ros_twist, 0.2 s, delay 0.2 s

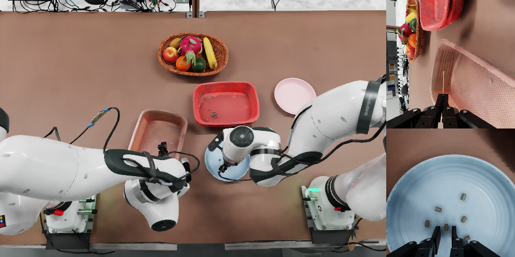R 132 -129 18, 0 -1 -100, 75 -66 0, 21. L 180 139 137, 82 8 -57, -57 -6 -82, 4. Camera -89 23 1049, 35 0 -94, -1 -100 0

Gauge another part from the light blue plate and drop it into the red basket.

right_twist: {linear: {x: 0.000, y: 0.000, z: 0.000}, angular: {x: -0.01, y: 0.01, z: 0.00}}
right_gripper: {position: 0.000}
left_twist: {linear: {x: 0.000, y: 0.000, z: 0.000}, angular: {x: 0.00, y: 0.00, z: 0.00}}
left_gripper: {position: 0.000}
